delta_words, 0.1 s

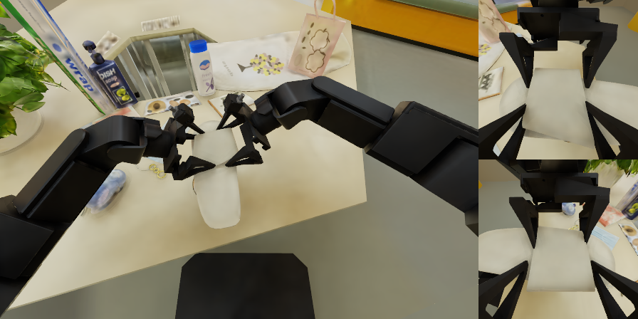R -33 375 258, -79 57 -21, -26 0 97, 98. L -78 378 246, 79 57 22, 26 0 -96, 84. Base. Camera 549, 0 86 50, 100 0 0

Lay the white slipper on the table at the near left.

R right 2 up 9 near 4 tipnear 1 ccw 1 tipleft 1 open 2 L up 1 tipaway 0 close 41 B500500500
